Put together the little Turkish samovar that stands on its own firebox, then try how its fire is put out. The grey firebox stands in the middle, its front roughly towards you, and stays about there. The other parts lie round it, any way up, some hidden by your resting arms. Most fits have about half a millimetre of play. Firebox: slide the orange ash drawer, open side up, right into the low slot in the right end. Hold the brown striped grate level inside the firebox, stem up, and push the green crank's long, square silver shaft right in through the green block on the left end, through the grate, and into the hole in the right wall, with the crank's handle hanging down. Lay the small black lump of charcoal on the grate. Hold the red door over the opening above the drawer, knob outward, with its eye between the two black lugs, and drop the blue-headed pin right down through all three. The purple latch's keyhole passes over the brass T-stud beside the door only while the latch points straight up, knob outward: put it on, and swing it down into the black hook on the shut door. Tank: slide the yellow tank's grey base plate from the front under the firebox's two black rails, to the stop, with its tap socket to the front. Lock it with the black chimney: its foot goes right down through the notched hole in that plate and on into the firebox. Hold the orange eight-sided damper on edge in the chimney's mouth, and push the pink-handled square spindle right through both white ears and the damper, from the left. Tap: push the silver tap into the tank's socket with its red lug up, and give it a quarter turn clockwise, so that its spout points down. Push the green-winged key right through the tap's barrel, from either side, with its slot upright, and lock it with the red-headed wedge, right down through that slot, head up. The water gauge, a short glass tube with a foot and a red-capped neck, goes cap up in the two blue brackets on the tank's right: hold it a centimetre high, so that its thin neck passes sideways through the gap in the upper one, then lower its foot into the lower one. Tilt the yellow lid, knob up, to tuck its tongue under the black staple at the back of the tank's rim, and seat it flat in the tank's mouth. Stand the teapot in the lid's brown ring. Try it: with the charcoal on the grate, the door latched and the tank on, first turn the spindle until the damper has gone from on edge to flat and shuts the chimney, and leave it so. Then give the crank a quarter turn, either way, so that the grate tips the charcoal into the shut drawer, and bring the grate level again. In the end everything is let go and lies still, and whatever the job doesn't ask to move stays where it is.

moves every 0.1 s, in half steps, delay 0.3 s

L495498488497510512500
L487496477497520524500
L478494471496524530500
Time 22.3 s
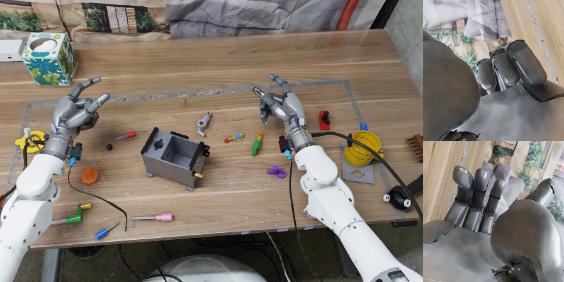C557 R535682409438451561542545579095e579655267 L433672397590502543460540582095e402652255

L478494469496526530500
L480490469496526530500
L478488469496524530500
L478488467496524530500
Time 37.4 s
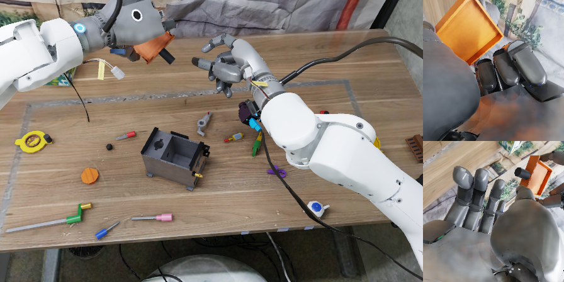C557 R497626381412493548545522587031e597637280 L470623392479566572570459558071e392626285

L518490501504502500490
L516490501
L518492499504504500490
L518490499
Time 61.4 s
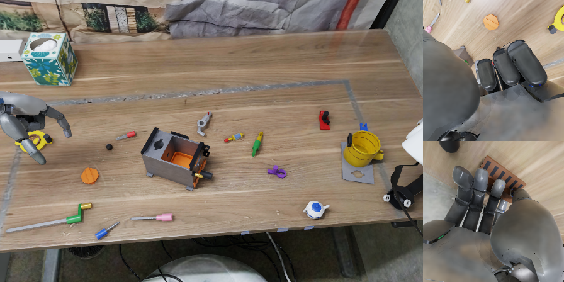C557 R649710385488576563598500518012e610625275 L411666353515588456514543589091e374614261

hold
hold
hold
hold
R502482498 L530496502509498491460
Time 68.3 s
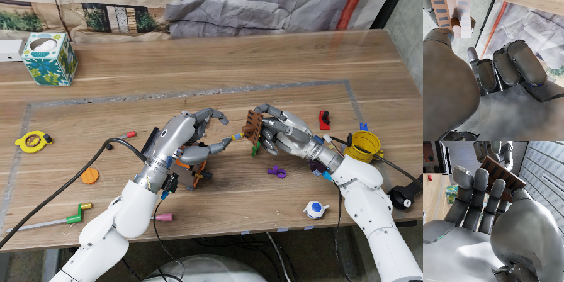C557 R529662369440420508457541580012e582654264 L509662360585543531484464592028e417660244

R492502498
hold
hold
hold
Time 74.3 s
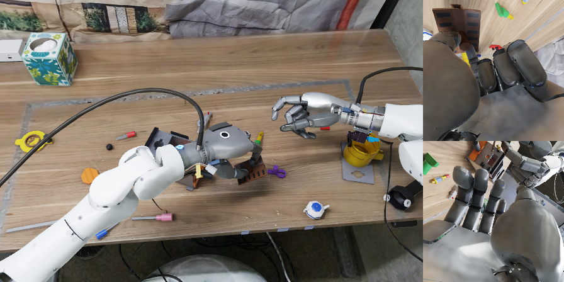C557 R542665368407483467463529588030e601634280 L524685348524596512555477580011e410652268

R518490505520492469500e534448502 L507550488502518534492
R520496501520490465500 L504554492502518534492
R516498499520490467500 L502562496501512522492
R514492503520490471500 L502564498499506510492
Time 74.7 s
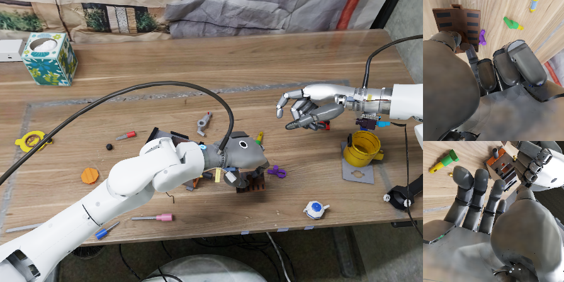C557 R545664369409513460464524590030e607625280 L525695345498599512570492571011e415650278

R510492503513494481500 L496548498
R510490505513496481500 L498520496
R514496503518494473500 L500504498
R516494503520492467500
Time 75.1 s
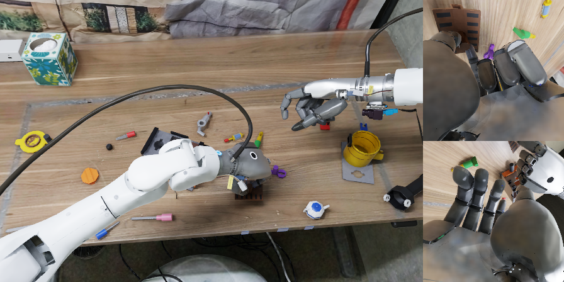C557 R548665369417536457462520590030e611618279 L525706345489599513574500567011e419649282

R516492503520490467500
R514492503520490469500
R514492505522492469500
R512494503522492469500
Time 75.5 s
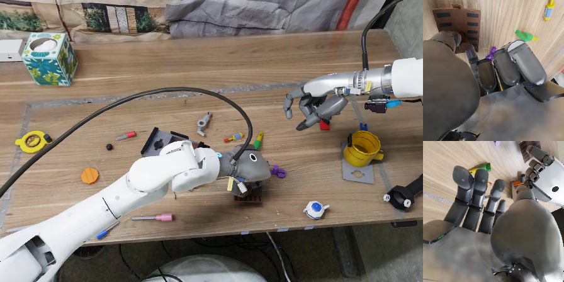C557 R551666369429558459461518590030e614613277 L525706345489599513574500567011e419649282

R512496499520490467500e507492486
R510500497518490467500e505500488
R506498500520490471500
R506500498520490469500
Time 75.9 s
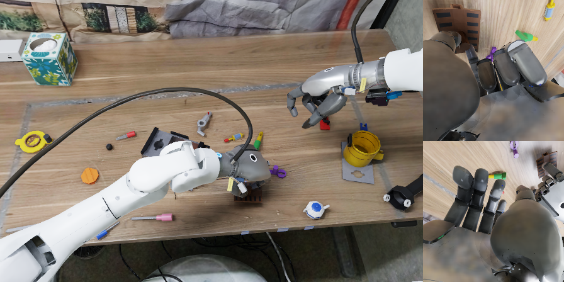C557 R554666370445576464460514590030e616609276 L525706344489599513574500567011e419649282

R510502499520492469500
R506500496520490469500e501510488
R506502494518490467500e497520490
R500502496518490471500
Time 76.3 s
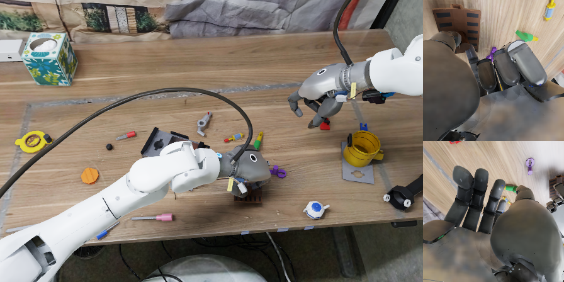C557 R558666371469592474457510589030e617608273 L525706344489599513574500567011e419649282

R498502496518490471500
R498504494511494483500
R495504492e498514496
R500502496e496514498
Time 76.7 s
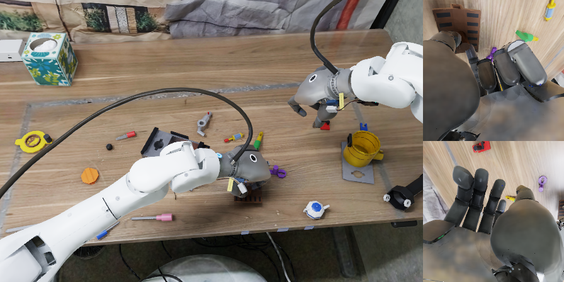C557 R560666371493599487453509588030e618610272 L525706344489599513574500567011e419649282

hold
hold
hold
hold
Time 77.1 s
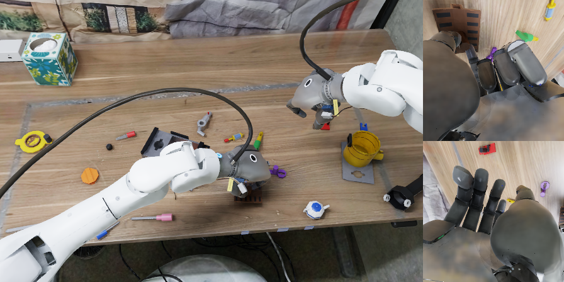C557 R560667371495599488452508587030e617611271 L525706344489599513574500567011e419649282

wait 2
L500506500
L500512500502500500492
L498516500
L498512498
L498512500
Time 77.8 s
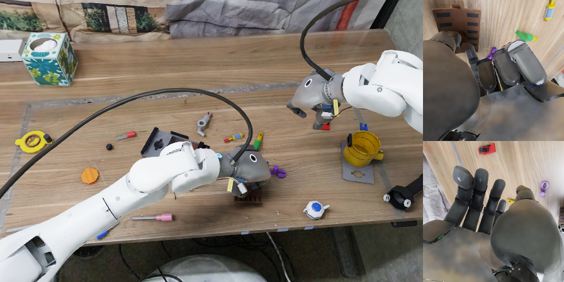C557 R560667370495599488452508587030e617611271 L525707345489598514574499567011e419649282

L498512500502500500492
L498510498
L498504498
hold
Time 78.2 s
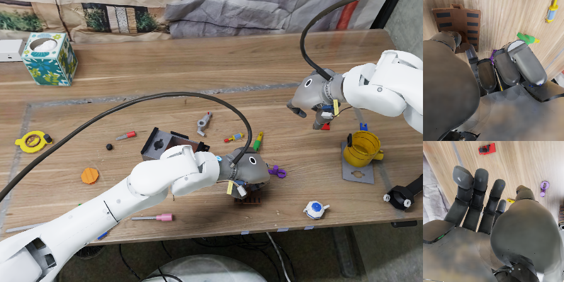C557 R560667370495599488452508587030e617611271 L525709345489598515574498567011e419649281

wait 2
L498500502500500500521
L498500502500500500521
L500500500500500500514
hold
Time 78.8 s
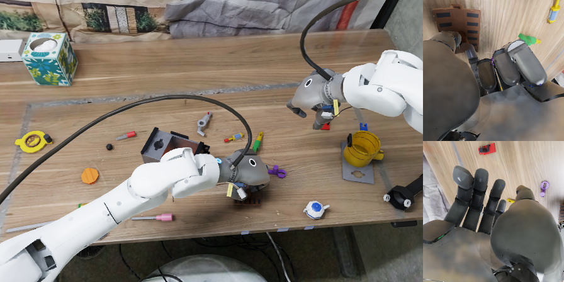C557 R560667370495599488452508587030e617611271 L525710344489598515574498567012e419649281

hold
hold
hold
hold
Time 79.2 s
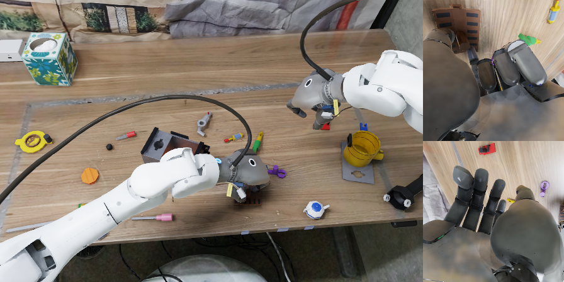C557 R560667370495599488452508587030e617611271 L525710344489598515574498567026e419649281

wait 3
L500478500
L502454498
L496436500498498498500
L488432499496496496500
L462438498489486489500
L442440494481478483500
L426458493479476483500
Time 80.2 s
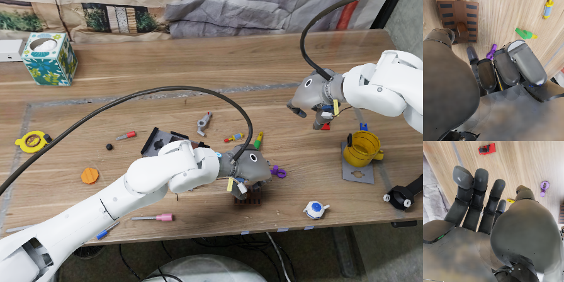C557 R560667370495599488452508587030e617611271 L524702343489599512574500567026e417649281

L426466493483478485500
L444480494489482489500
L442488492489482489500
L437492488485480487500
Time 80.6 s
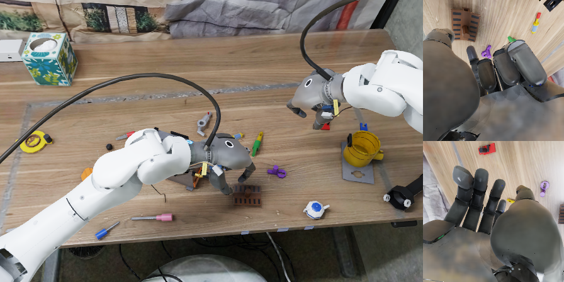C557 R560667370495599488452508587030e617611271 L512691341501600497563502578026e407648274

L432496492489482491500
L433500490491482491500
L431504488489480491500
L423510487489478491500
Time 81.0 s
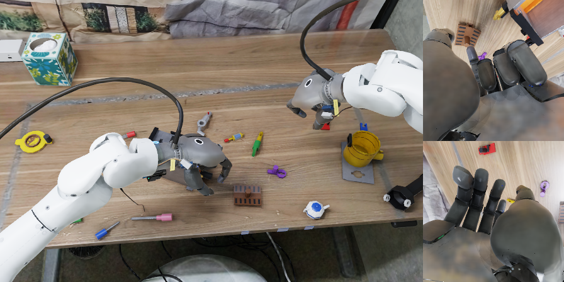C557 R560667370495599488452508587030e617611271 L500689339509599488553505584026e398646264

L452506493494488496500
L452510491496488498500
L443510486494484494500
L423520483490480493500
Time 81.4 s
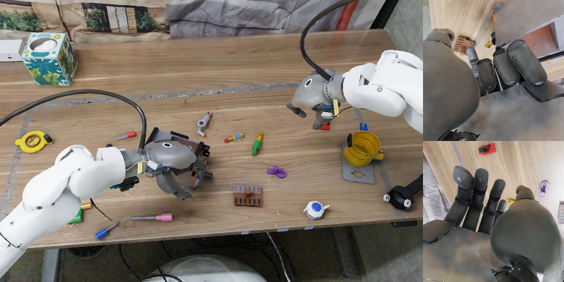C557 R560667370495599488452508587030e617611271 L487690337516597483543508590026e391643254

L450514491494488498500
L450516491496488498500
L441516488496486496500
L423524483494482496500
